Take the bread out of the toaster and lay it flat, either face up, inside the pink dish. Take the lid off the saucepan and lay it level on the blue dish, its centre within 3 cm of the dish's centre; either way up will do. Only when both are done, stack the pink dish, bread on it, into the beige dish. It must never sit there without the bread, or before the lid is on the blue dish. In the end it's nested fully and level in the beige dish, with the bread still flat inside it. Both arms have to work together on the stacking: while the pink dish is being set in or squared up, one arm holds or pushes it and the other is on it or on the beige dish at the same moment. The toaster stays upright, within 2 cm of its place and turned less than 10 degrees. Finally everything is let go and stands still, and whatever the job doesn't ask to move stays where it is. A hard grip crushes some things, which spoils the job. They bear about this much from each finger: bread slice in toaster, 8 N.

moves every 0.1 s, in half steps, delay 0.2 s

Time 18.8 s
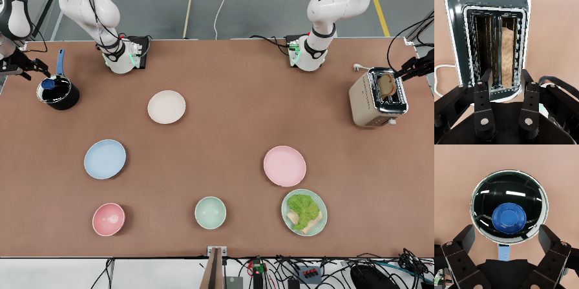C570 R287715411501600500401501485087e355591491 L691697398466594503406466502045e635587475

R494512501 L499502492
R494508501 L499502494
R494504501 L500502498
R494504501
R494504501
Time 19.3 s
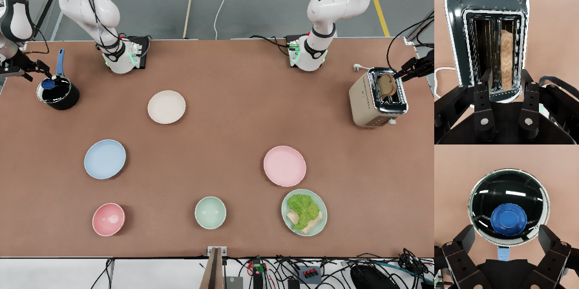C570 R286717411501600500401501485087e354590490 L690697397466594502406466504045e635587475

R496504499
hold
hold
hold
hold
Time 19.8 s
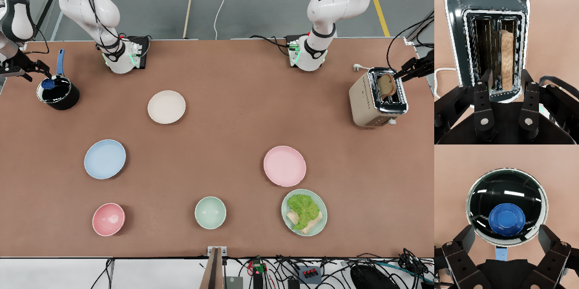C570 R286717411500600500401500483087e354590489 L691698397466594501406466504045e635587475

hold
R500504500 L498506500
R500508500 L496510499
R500520500 L490526501
R502530500 L484538500
R502542500 L482548499
R500552500 L480552499
R500552500 L482542499
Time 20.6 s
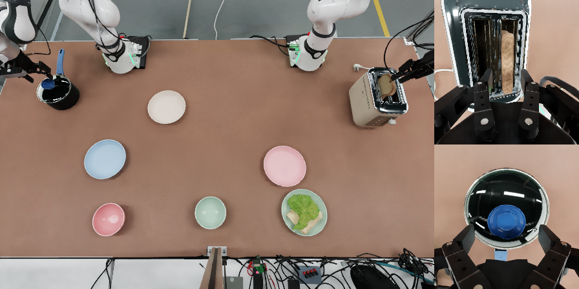C570 R286721411500600499401500483087e353590487 L689702397466594501406466504045e635587474

R500548500 L486532498
R500536500 L490516497
R500526498 L495506495
R502514498 L495500493
R505506497 L495500493
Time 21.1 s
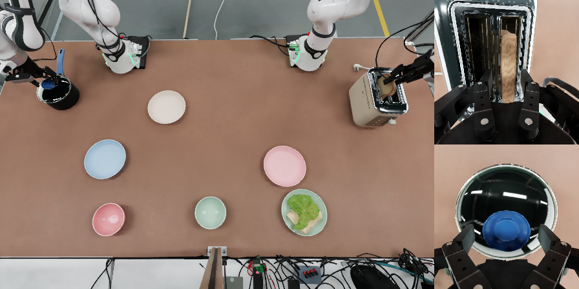C570 R285729412499600501402499482087e349588480 L687708398466594501406466503045e635587472

R505500495 L495500493
R505498495 L497500493
R505498495 L497500495500502500470
R505498495 L497500495500502500470
R505498495 L498500498500500500472
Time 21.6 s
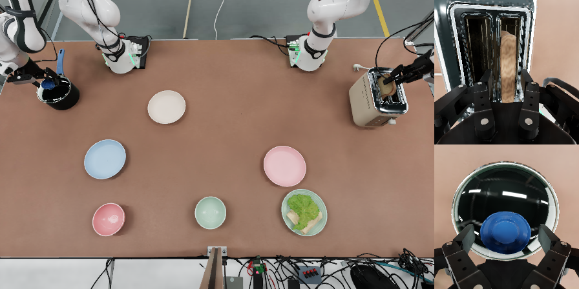C570 R285730412499600501402499483087e349588478 L687708398466594501406466504035e635587472

R503498496 L500500500500500500487
hold
hold
hold
hold
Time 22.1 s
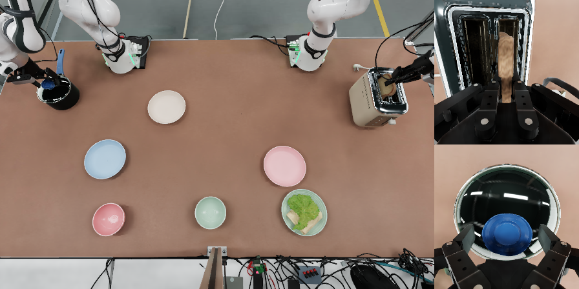C570 R286730412500600500401500483087e349588478 L687708397466594502406466504015e635587472

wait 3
R500498500500500500460
R500498500500500500460
R500498500500500500460
R500498500500500500460
R502498500502500500460
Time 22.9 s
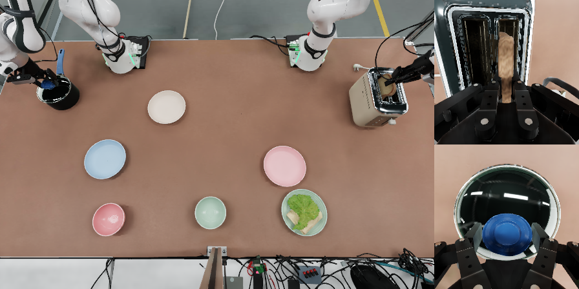C570 R286730411500600500401500483064e349588478 L687708397466594502406466504015e635587472

R502498500502500500460
R502498500502500500460
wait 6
L500494498
L501490496
R498496500 L501472494
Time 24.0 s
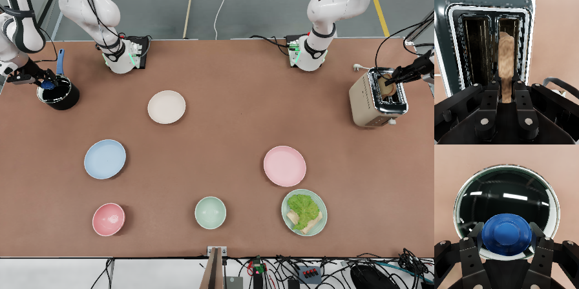C570 R286730411500600500401500483064e349588478 L687708397466594501406466504015e635587472

R498492500 L501452490
R498482502 L501424490
R496474501 L499402490
R496472501 L497406492
R495458503 L496400497
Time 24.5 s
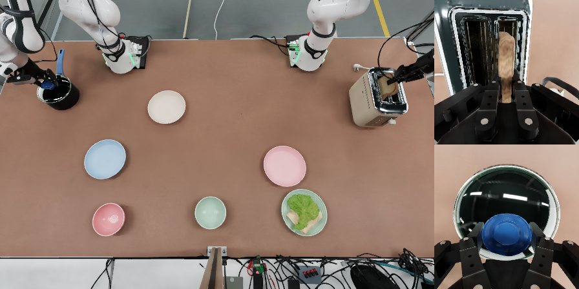C570 R287728411501600502401501483064e350588479 L687701396465594501407465505015e635587474

R495446503 L495398503
R495440505 L495412507
R495436503 L495426509
R495448505 L494450511505500497500
R495460505 L494468513507500497500
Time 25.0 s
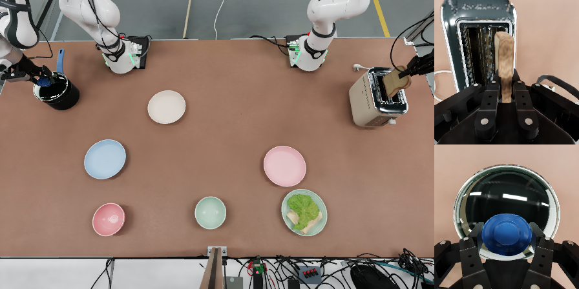C570 R287721411501600502401501483064e352589484 L688688394464593499407464505015e634587478

R495478505 L494478513507498497500
R495488505 L494482513507498497500
R493496507 L494482511507498497500
R493498507 L494482511505500497500
R493498507 L495484509
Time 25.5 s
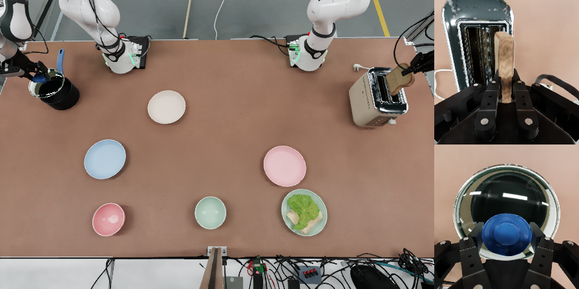C570 R287716411501600500401501483064e354590489 L688686395464593501407465505015e633587479

R493498507 L497486508
R495498505 L497492506
R498498502 L499498504
hold
L498506500
